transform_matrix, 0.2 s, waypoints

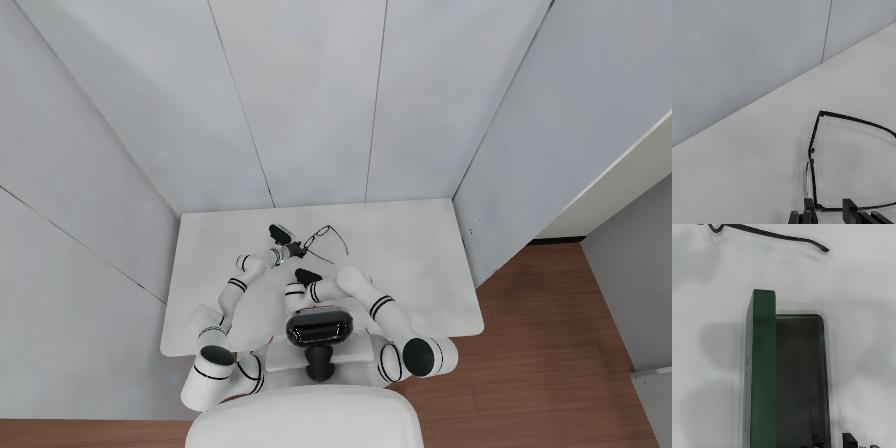R 263 46 31, 15 -8 -99, -41 -91 1, 21. L 504 71 82, 50 -44 -75, -67 -74 -2, 29. Camera -107 -34 1363, 48 -3 -88, -7 -100 -1
right matrix: 0.900 -0.410 0.146 0.263 -0.403 -0.912 -0.077 0.046 0.165 0.011 -0.986 0.031; gripper: 0.021
left matrix: 0.546 -0.672 0.501 0.504 -0.512 -0.741 -0.435 0.071 0.663 -0.019 -0.748 0.082; gripper: 0.029

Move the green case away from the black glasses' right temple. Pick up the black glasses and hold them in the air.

right matrix: 0.897 -0.414 0.153 0.266 -0.407 -0.910 -0.079 0.041 0.172 0.009 -0.985 0.057; gripper: 0.022
left matrix: 0.494 -0.655 0.572 0.524 -0.434 -0.756 -0.490 0.060 0.753 -0.006 -0.658 0.066; gripper: 0.030
